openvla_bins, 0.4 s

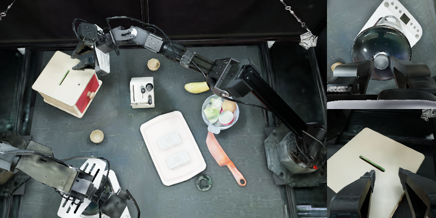R -272 -143 969, -90 30 32, -19 -92 34, 30. L -195 216 823, -1 36 93, -44 84 -33, 25. Camera 1007, 1 -36 -93

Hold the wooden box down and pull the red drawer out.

128 128 128 128 128 128 118 128 129 130 128 128 128 0
